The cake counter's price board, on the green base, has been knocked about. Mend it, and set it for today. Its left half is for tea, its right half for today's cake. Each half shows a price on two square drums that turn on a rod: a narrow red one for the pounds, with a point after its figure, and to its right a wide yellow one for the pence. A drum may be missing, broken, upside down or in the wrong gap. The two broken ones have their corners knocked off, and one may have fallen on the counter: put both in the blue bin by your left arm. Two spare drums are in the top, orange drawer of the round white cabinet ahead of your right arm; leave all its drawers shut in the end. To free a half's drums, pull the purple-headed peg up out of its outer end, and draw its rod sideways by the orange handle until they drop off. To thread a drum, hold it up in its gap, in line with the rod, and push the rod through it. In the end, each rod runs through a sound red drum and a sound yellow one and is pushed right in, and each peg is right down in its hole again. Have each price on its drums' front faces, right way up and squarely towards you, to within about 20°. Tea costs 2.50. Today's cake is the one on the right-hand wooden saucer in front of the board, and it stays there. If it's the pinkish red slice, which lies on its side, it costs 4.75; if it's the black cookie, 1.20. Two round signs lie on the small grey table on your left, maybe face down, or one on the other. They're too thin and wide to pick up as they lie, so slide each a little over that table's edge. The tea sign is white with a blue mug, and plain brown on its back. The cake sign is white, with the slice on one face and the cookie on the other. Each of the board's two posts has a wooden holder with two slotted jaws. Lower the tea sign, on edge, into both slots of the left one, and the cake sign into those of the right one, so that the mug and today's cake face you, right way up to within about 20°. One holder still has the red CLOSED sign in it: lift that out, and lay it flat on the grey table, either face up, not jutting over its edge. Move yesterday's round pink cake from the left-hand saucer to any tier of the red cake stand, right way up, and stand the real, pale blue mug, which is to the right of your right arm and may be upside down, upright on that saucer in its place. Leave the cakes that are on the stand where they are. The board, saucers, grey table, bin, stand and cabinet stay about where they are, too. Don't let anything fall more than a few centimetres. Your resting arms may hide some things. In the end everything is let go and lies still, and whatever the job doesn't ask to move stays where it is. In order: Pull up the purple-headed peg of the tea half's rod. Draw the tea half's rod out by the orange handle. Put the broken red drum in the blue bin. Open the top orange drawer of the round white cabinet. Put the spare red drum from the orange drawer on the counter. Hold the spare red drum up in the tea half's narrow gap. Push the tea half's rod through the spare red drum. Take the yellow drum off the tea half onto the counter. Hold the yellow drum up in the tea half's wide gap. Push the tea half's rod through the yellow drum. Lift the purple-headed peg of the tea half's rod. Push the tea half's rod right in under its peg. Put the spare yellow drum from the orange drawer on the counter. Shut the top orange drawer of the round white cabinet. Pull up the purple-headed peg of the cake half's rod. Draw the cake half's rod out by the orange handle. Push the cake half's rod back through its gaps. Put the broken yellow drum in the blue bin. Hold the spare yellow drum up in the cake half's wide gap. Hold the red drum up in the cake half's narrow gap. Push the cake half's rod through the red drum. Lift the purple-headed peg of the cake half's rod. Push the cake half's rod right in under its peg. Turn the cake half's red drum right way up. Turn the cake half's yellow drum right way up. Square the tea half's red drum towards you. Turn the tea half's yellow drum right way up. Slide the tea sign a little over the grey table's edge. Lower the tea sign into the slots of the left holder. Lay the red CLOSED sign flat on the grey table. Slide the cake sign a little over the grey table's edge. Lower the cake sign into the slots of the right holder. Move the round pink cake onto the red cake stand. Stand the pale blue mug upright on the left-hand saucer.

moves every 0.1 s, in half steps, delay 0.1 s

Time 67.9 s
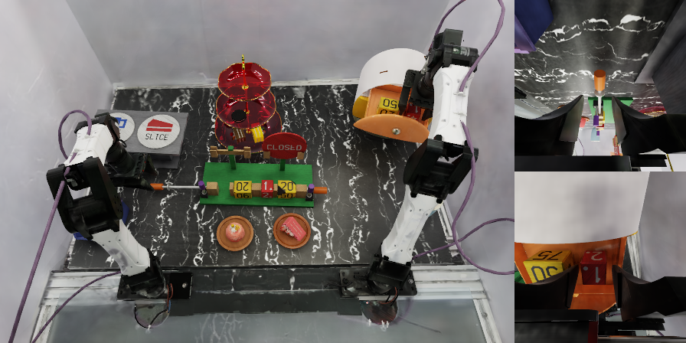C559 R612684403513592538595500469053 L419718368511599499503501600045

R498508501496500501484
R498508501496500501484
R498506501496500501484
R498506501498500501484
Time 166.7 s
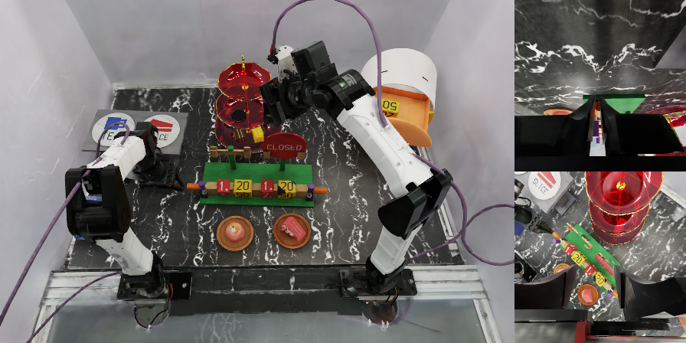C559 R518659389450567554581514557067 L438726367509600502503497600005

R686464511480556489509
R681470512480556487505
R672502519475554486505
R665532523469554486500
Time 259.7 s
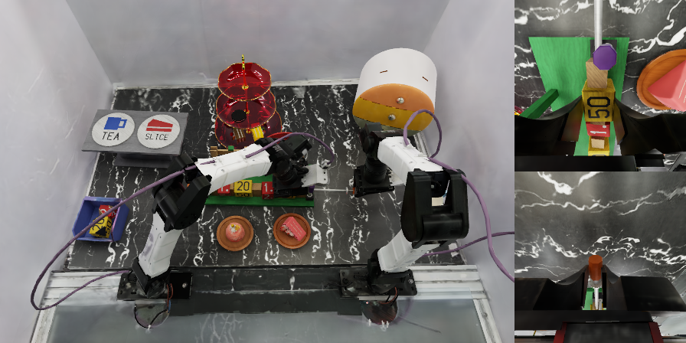C559 R578726361519598499495500400020 L523726363538592507497509400042

R494500502 L500496500
R496500501 L500496500
L500496500
hold
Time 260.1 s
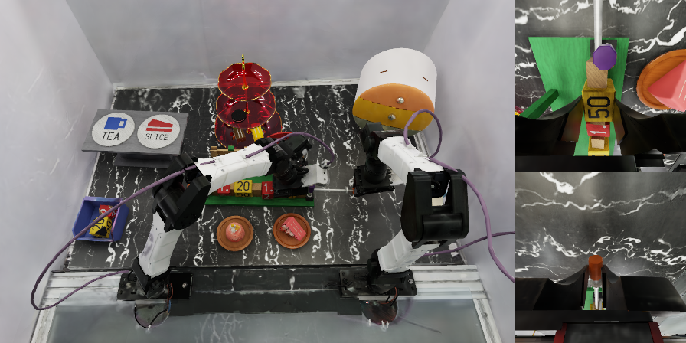C559 R578726361518598499496500400020 L523727363537593507498509400042

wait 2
L500496500
hold
L501496502
L501496502
L501496502
L502496501
L502496501
L502496501
L501496502
L501496502
L501496502
R492500502 L502496501
R488500501 L502496501
R486500502502498499490 L502496501
R482498501 L502496501
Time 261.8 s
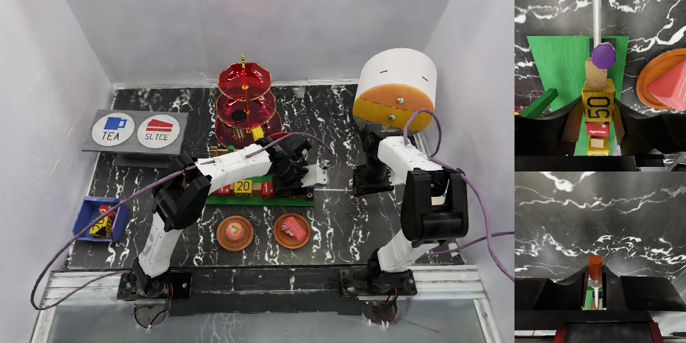C559 R577726361517598499496499400020 L523727363537593507498509400042

R479498500 L502496501
R477498500
R477500500
R479500500
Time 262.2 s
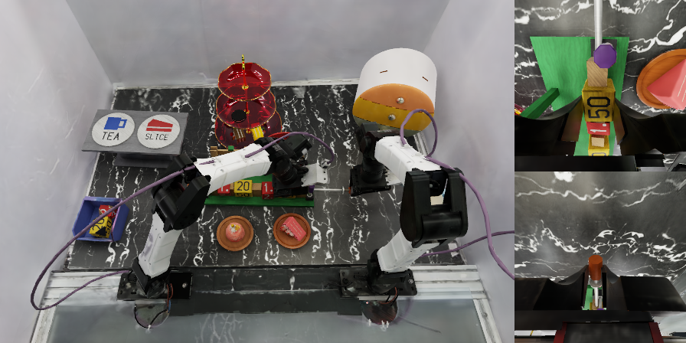C559 R574726361517599500497500400020 L523726363538592508498509400042

R481500499501498498490
R481500499
R483500499
R485500498503500497490
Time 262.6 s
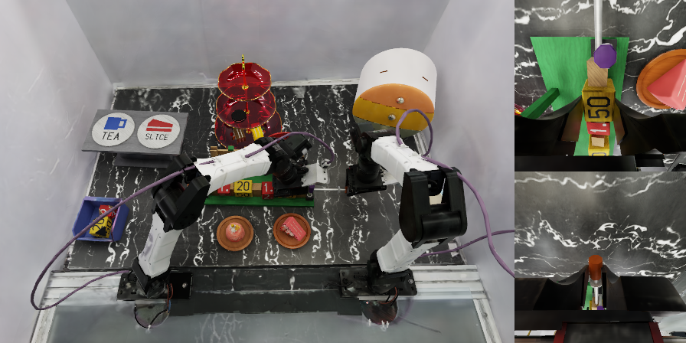C559 R572726361516599500497501400020 L523726363538592508498509400042

R483500499
R480502497
R482502497
R482502497
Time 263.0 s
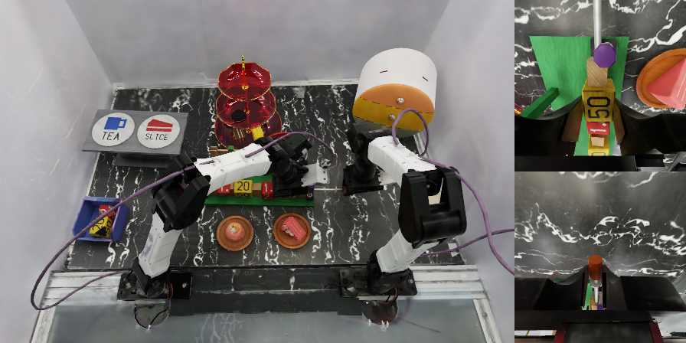C559 R569726362516599501497501400020 L523726363537592508498509400042

R480500497
R480502497
R477500498
R475502499503500497490
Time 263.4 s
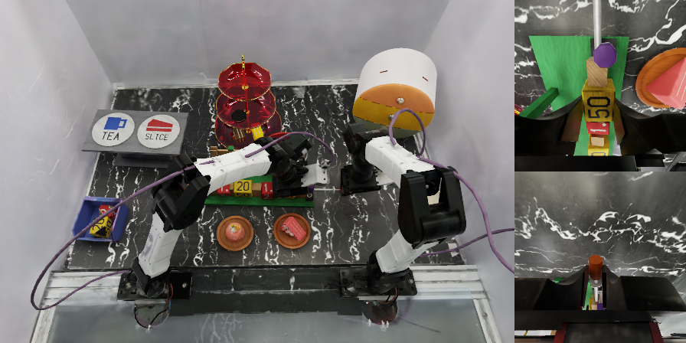C559 R567726361517599501497502400020 L522726363537593507498509400042

R477502500 L503502503
R473502501 L503502503
R473502501 L503502503
R475502501 L503500503
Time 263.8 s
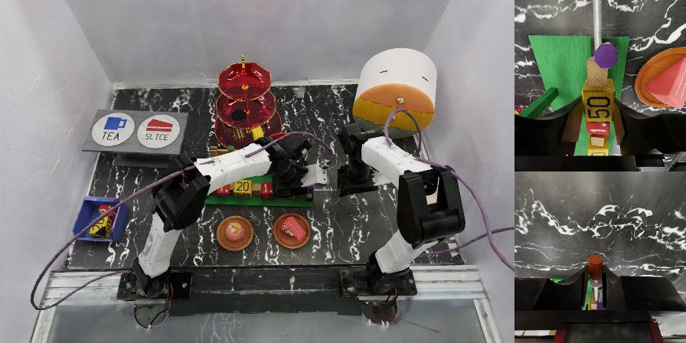C559 R565726361518598502498502400020 L522726363537593507497508400042

R480502502 L503500503
R482500501 L503500503
R484500503 L503500503
R486500502 L503500503
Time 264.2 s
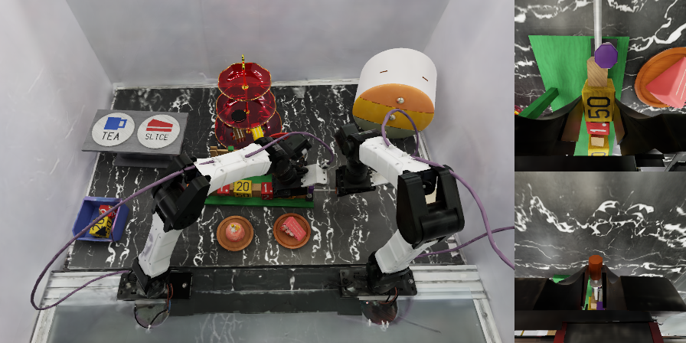C559 R565726361518598502498502400020 L522726363537593507497508400042

R486500502 L503500503
R486500502 L503500503
R486500502 L503500503
R486500502 L503500503
R486500502 L503502503
R486500502 L503502503
R488500501 L503500503
R487500504 L503500503502502499519
R487500504 L503502503502502499519
R488500503 L501502502501502502516
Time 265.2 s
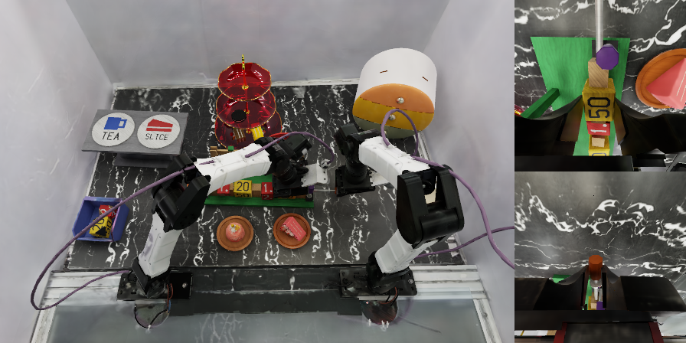C559 R563726361518598502498502400020 L524725364540591509498511401059

R494502502 L488506493496500507500
L482508489495500510500
L482508489495500510500
L482510489494500508500
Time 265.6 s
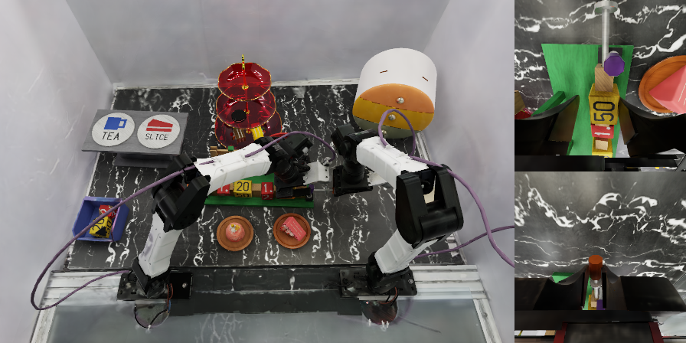C559 R562726361518598502498503400020 L525725365541591509498511401060

L485486490499500502500
L490464493503500497500
L493430496509500489500
L495398497516500483500
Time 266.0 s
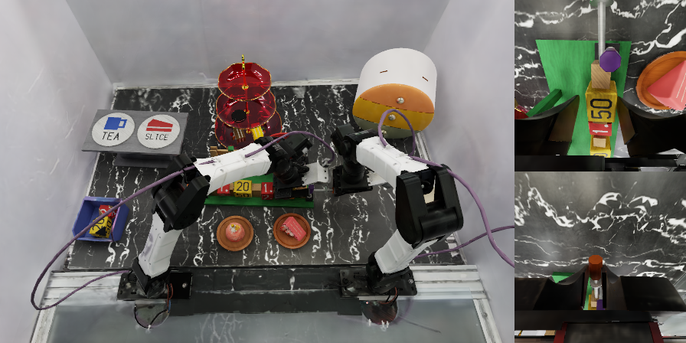C559 R562726361518598502498503400020 L523724364539592508498510401060

L477380498511500486500
L456384498505500494500
L435434498497500505506
L425480499494500508506
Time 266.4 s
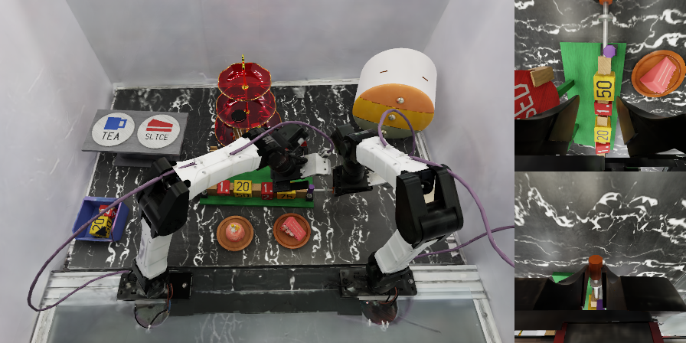C559 R562726361518598502498503400020 L522707364545588513498516401061

L428508496492500509500
L443528490492502507500
L463530486491504505500
L473530487494504502500
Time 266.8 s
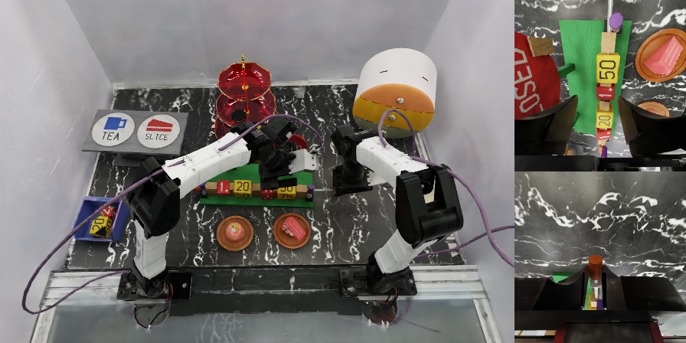C559 R562726361518598502498503400020 L513710364539591511498512401065

L481522493
L484520496497500497500
L488512501
L493508504500500494500
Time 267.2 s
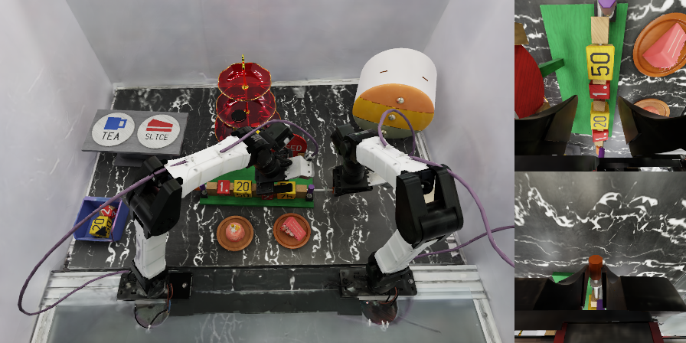C559 R562726361518598502498503400020 L510715363536593508498510401065

L490510503500502494500
L492510500500502494500
L492508500498502494500
L494502502500500494500
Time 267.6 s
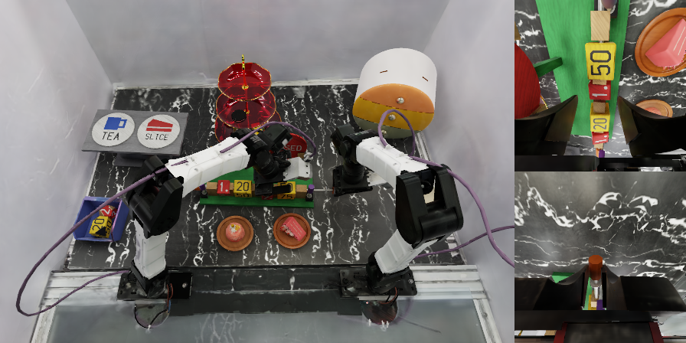C559 R562726361517598502498503400020 L509717363536593508498509400065

L498496501500500492500
L498498501500500494500
L498498499500502494500
L496498499500500494500
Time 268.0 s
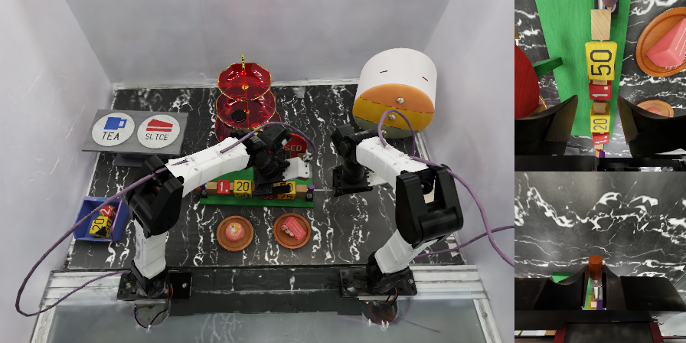C559 R562726361517598503498503400020 L509717363537593508498509400065

L496496499
L501492502
L504492501
L504496501
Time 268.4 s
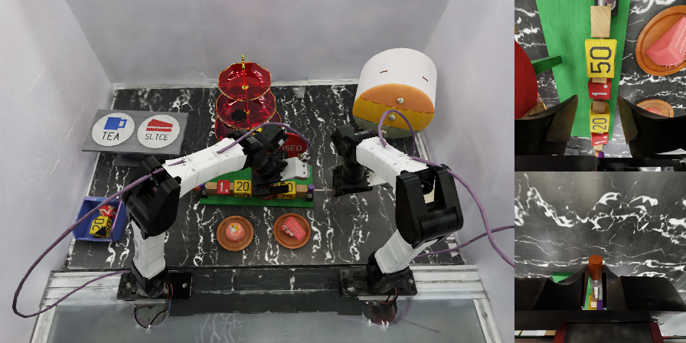C559 R562726361517598503498503400020 L509716363539592508498510401065

hold
L499504498
L498504499
L498504499
L498504499
hold
L498504499
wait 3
R500498500501500502518 L498524501
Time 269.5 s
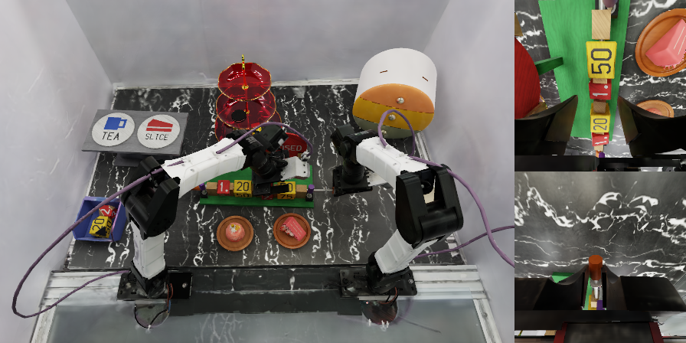C559 R562726361517598503498503400020 L509716363539592508498510401065

R500498500501500502518 L494544502498502501500
R500498500501500502515 L494560502
R504496505 L500562506
R523498508 L507552510
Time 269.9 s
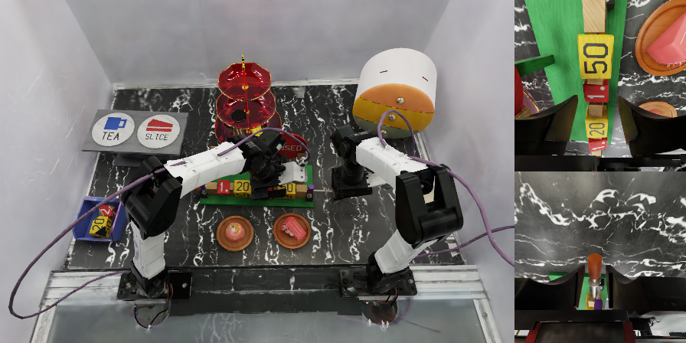C559 R562726360516599501499501400036 L507723362538592507497509400065

R543498506 L512548511
R540498507 L512536511
R539502512502502499500 L507532508
R529506514500500500500 L504526505
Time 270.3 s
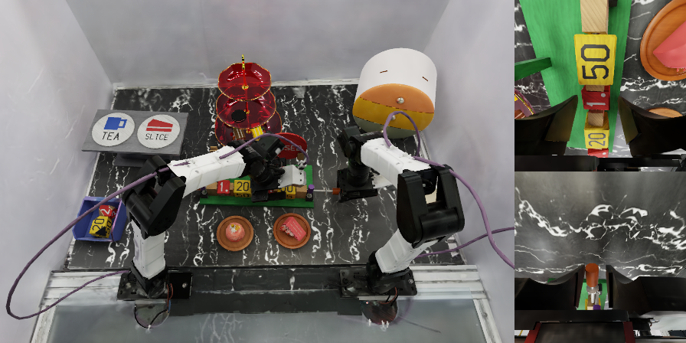C559 R566727359516599498498498400036 L508726363540591509497511401065

R531512514498500501500 L503524503
R531516514496502501500 L501524502
R525518514 L500524500
R518518513496500501500 L498522501
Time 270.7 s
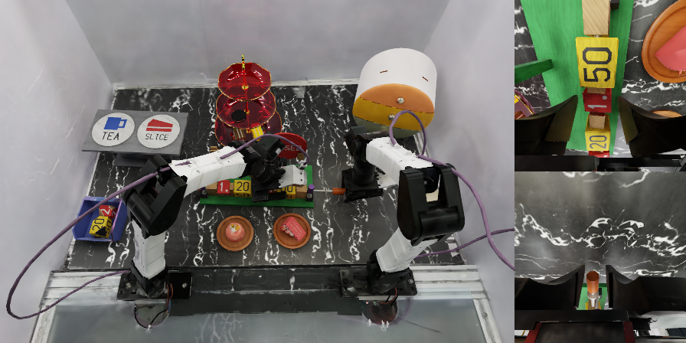C559 R570729359516599495498495400036 L508727363540591508497510401065

R517516516498502501500 L498514501
R519518515496502501500 L500504500
R520516517
R516510518500502500500
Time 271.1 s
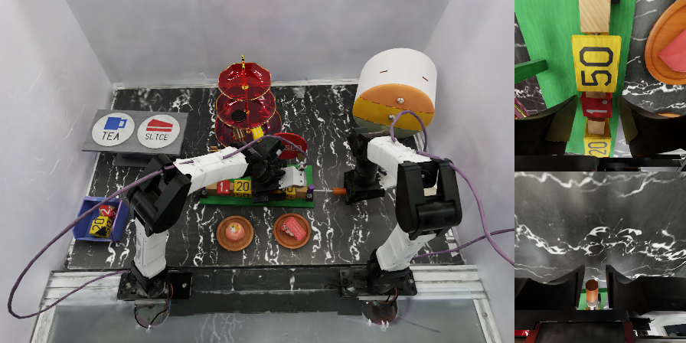C559 R572731358516598490499490400036 L508729363539592507497509400065

R510504520 L500498500500500500492
R507502519 L500498500500500500492
R506500521 L500498500500500500484
R506500521506504500500 L500498500500500500484
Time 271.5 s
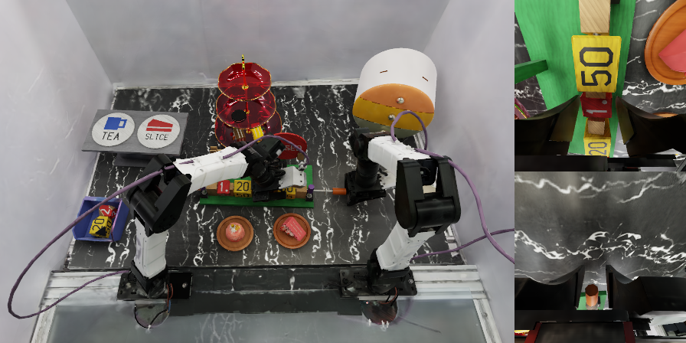C559 R573732358516598489500489401036 L508729363539592507497509400055

R506500521506504500500 L500498500500500500484
R506498521506504500500 L500498500500500500484
R503496518 L500498500500500500484
R502496514 L500498500500500500492
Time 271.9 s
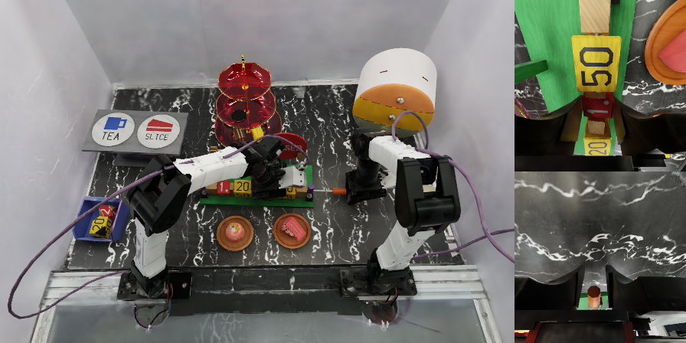C559 R573732360515598491498491400036 L508729363539592507497509400043

R500498508 L500498500500500500492
R501500502500500500492 L500498500500500500492
R500500500500500500492
R500500500500500500484
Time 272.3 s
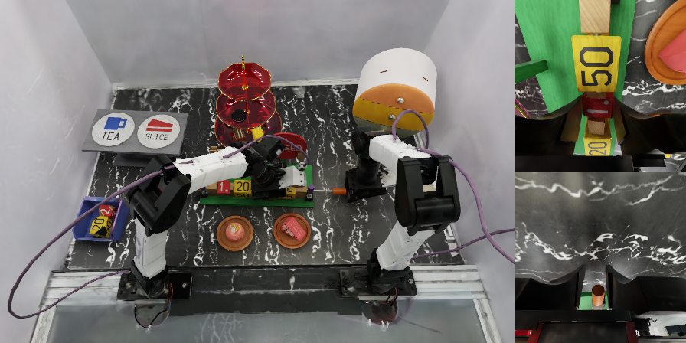C559 R573732361515598492498492400032 L508729363539592507497509400043

R499500498500500500484
R499500498500500500484
R499500498500500500490
R499500498500500500495
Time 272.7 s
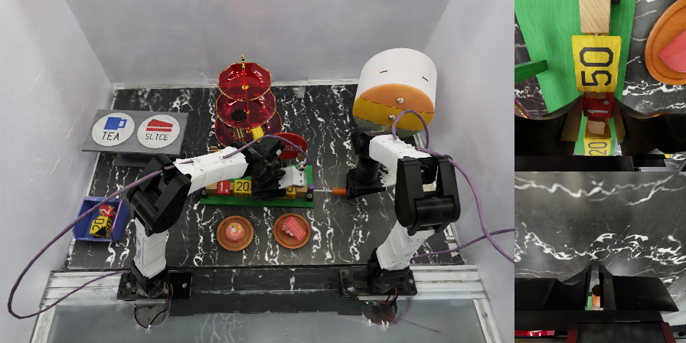C559 R573732361515598492498492400009 L508729363539592507497509400043

R499500498
R500500500
R499500498
R499500498
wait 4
L500492500502500499490
L500486500
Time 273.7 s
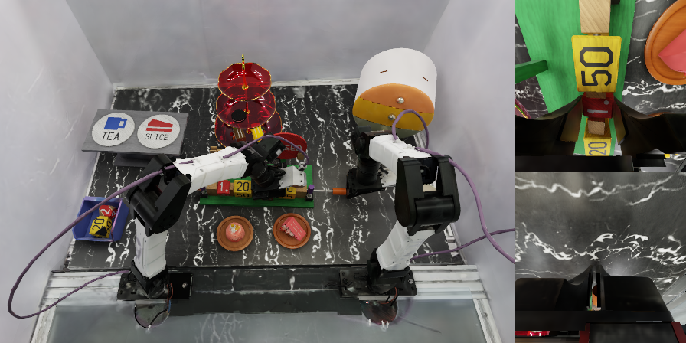C559 R573732361515598492498492400006 L508729363539592507497509400043

L500480500505500496490
L500474500505500496490
L500476500505500496490
L500476500505500496490
L500476500505500496490
L500476500505500496490
L500476500505500496490
L500478500505500496490
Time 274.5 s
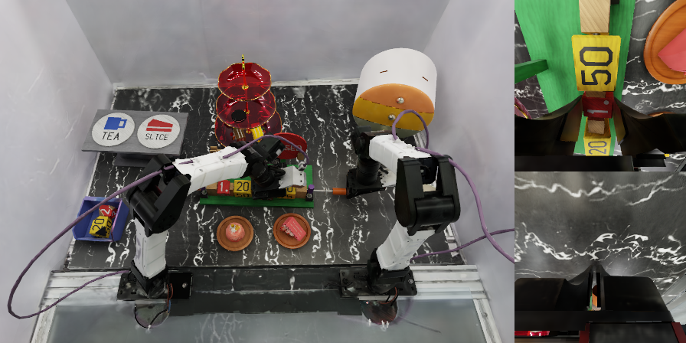C559 R573732361515598492498492400006 L508728363540591508497510401043

L500486500
hold
L499508498
L498510499
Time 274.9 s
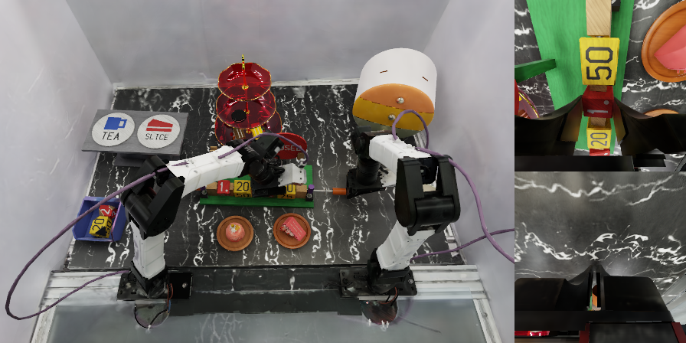C559 R573732361515598492498492400006 L508725363542590509497512401043

L499510498
L500508500
L501506502
L501504504
L501504504
L501504502
L501504504
L501504502
L501504502
L501504502
L501504502
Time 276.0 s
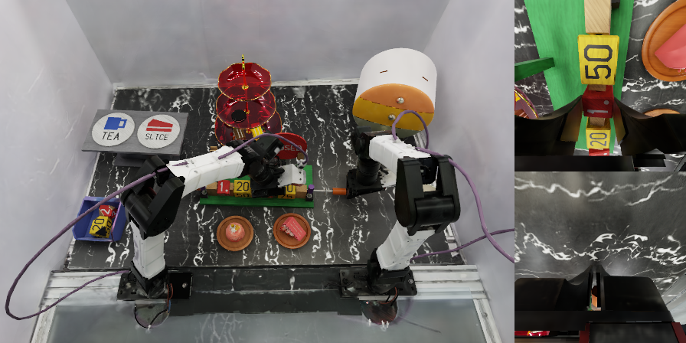C559 R573732360515598492498492400006 L508725363541591510498512401043

L501504502
L502504501
L502504499
L500504500
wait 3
L500504500
L501506502
L500506500
L500504500
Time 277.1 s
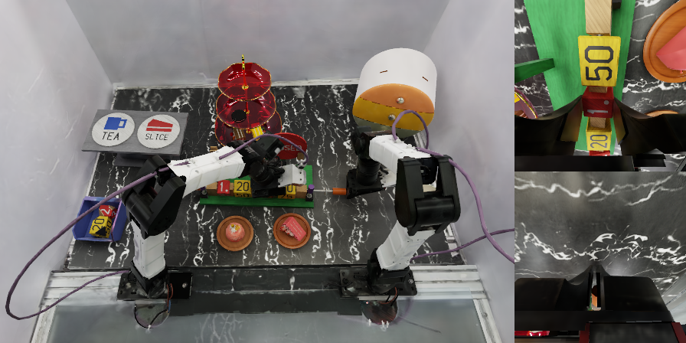C559 R573732360515598492498492400006 L508726364541591510498512401043

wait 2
R496496501
R492492500502502499500
R490492501
R485488500506502500500
R483488499
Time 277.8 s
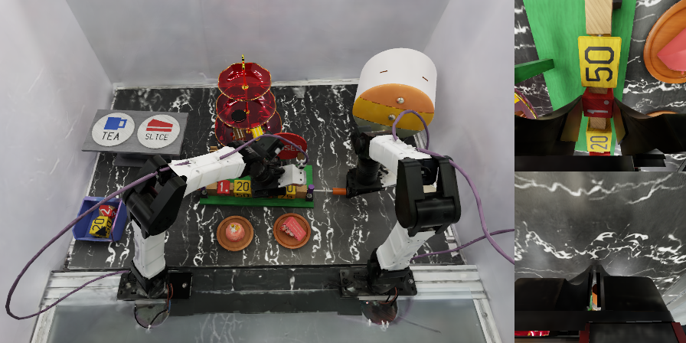C559 R573731361515599493498494400006 L508726364541591510498512401043

R485492498
R485492500504502499500
R483494499
R483492499504502499500
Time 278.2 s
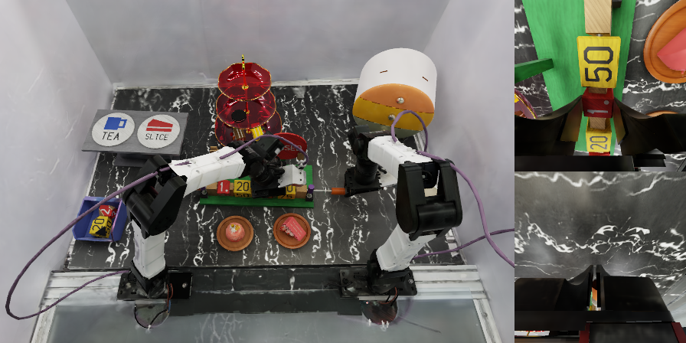C559 R571730361515599496497496400006 L508726364541591509498511401043

R483492499
R485492498504502501500
R486494496
R484494496
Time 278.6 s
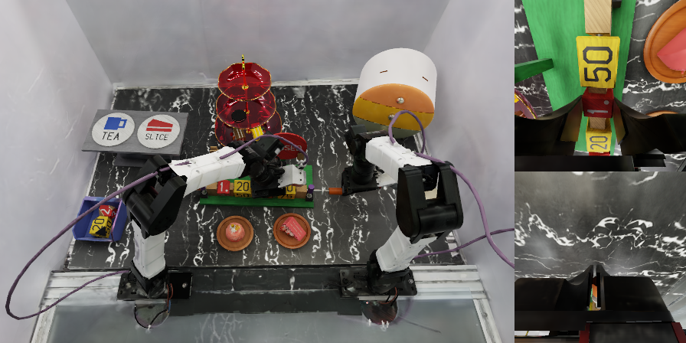C559 R569729361515599499497499400006 L508726364541591509498511401043

R481492499504500501500
R483494499
R481492499
R479492500505502503500
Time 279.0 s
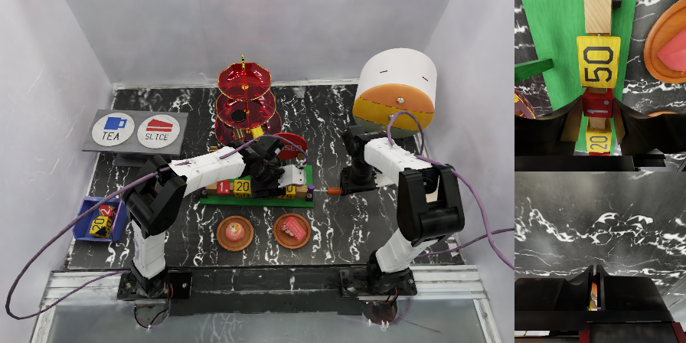C559 R568728361516599501497501400006 L508726364541591509497511401043

R477492498
R473490500504500505500
R467488501504500507500
R465492502504498507500
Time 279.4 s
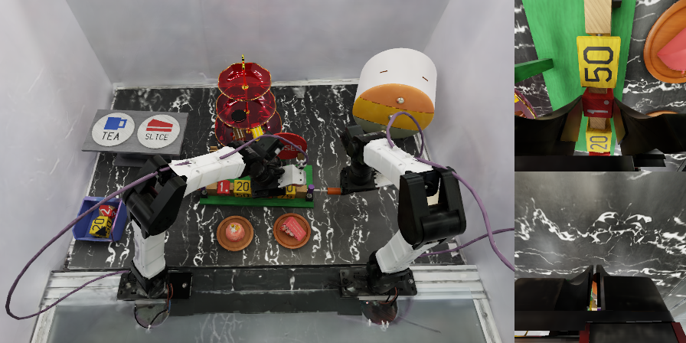C559 R568727361519598502496503400006 L508726364541591509497512401043

R461490501505498509500
R457488502506498513500
R454488501504498515500
R456492500503498516500
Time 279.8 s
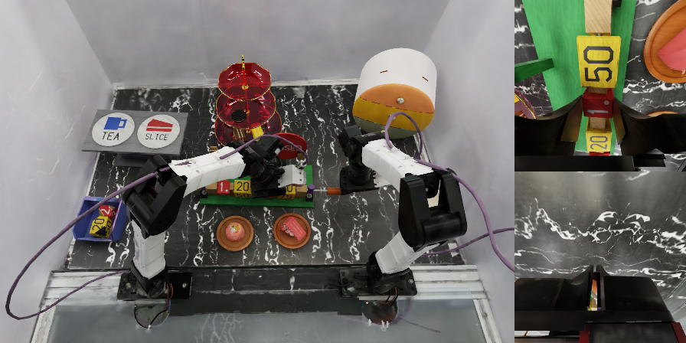C559 R567725361521598504496505400006 L508726364541591510497512401042

R463496500500498515500
R471498502499498511500
R471500502499498511500
R471500502501498510500
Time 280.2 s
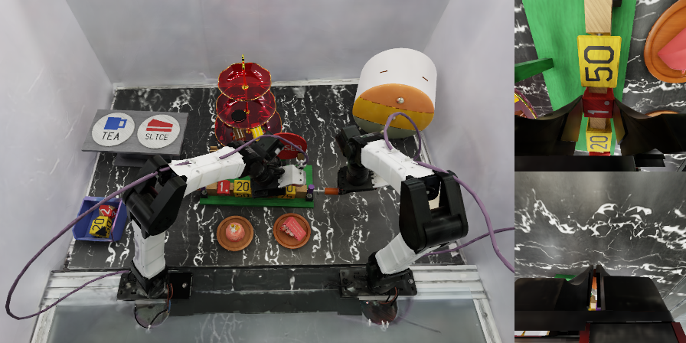C559 R565725361519598505496506400006 L508726364541591510497512401042

R474498503501498510500
R476498503501498510500
R476500503499496511500
R476500503499496511500
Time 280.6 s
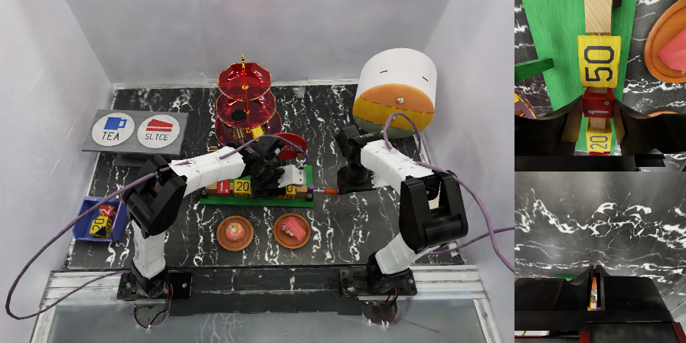C559 R565725361519598505496506400006 L508726364541591510497512401042

R488500501498498509500 L502498499
R501502502498498509500 L502496499
R511502501496498509500 L502496499
R521504500496498507500 L502496499
R523512500493496512500 L502496499
R527520499492496515500 L502496499
R524530497490496517500 L500496500
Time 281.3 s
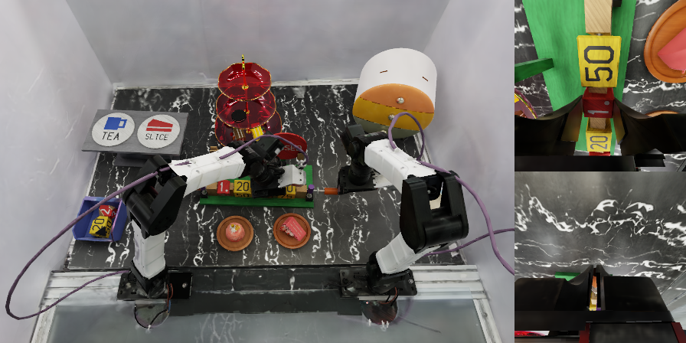C559 R565725361509600503495504400006 L508726364541591510497512401042

R522536496488496516500 L502496499
R519538493487496514500 L502496499
R519534493490496507500 L502496499
R521532492489496505500 L500496500
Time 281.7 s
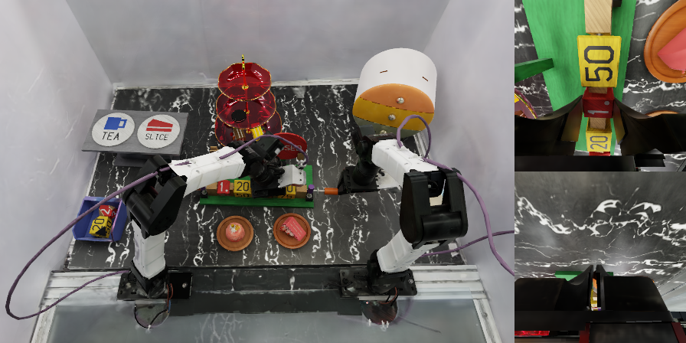C559 R565728362497600501495501400006 L508726364541591510497512401042

R521532492489496505500
R522536491488498508500 L502496499
R524536491488500508500
R522530491490498503500
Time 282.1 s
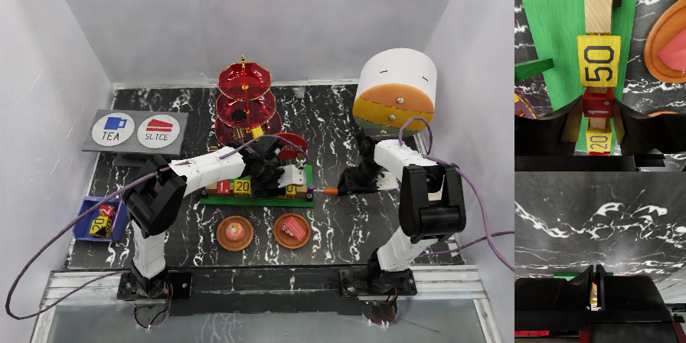C559 R565730362490599499496498400006 L508726364541591510497512401042

R522524489491498498500
R522520489493498496500
R524520489492500494500
R526520488491500492500
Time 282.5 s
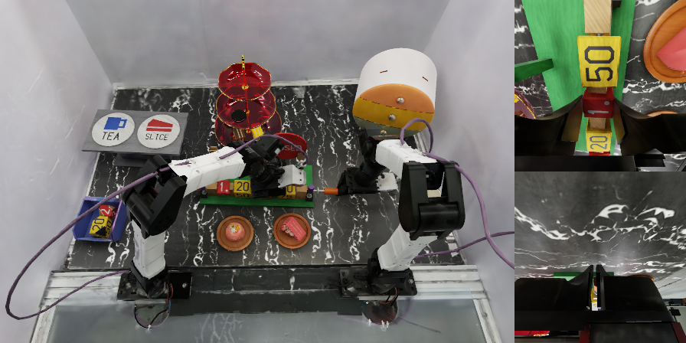C559 R564730362486599498497498400006 L508726363541591509497511401042

R528520488491500490500
R524518489493500492500
R518512491496500493500
R513506494496500495500
